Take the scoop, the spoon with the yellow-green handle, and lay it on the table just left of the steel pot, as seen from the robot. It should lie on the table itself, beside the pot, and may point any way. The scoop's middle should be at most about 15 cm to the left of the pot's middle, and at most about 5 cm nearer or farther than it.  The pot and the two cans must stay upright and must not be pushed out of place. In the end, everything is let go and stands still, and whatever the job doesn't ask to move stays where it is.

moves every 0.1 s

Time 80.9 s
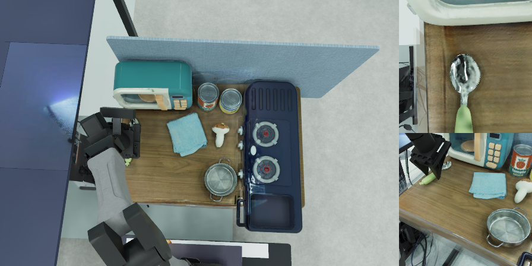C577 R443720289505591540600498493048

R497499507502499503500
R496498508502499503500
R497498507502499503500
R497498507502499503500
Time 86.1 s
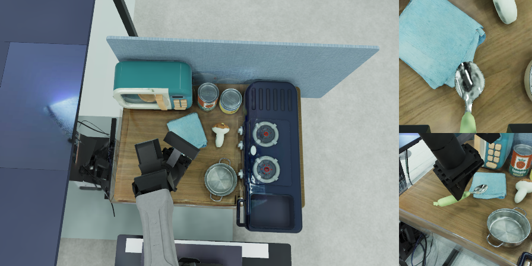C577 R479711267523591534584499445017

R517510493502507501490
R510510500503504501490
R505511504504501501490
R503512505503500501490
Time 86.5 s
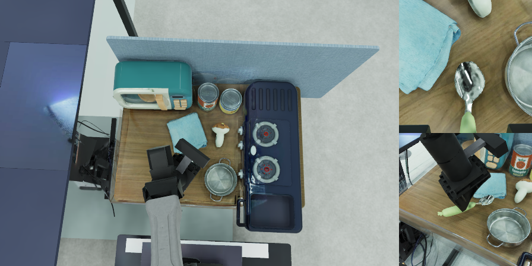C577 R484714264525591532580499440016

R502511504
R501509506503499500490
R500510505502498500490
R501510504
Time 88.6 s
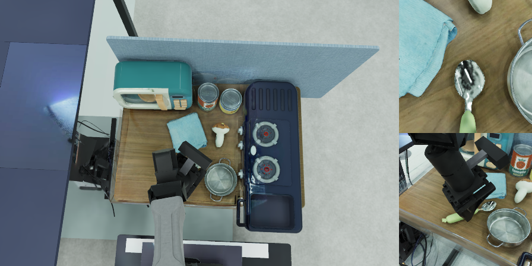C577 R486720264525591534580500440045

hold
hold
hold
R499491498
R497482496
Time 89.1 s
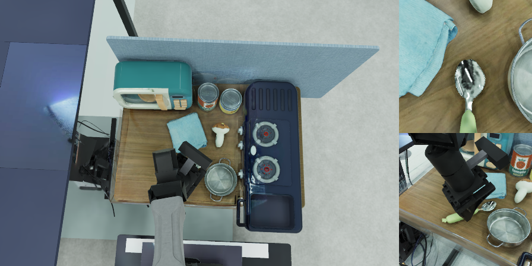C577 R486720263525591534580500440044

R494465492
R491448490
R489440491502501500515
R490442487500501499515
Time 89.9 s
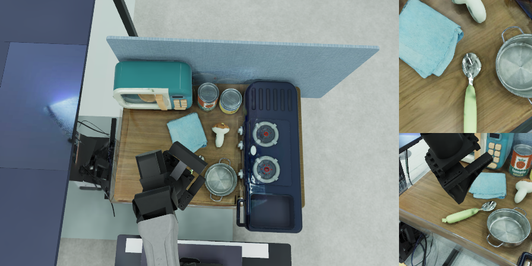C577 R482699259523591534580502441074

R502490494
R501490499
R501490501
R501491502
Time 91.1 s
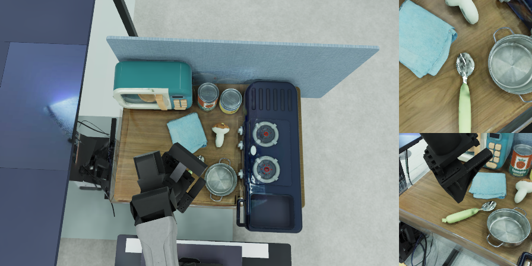C577 R482696258526591533579500439074

hold
hold
hold
hold
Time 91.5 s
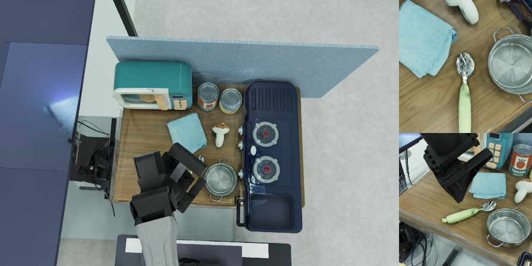C577 R482696258526591533579500439074

hold
hold
hold
hold
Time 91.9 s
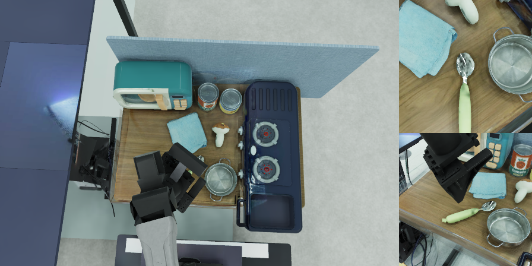C577 R482696258526591533579500439074

done
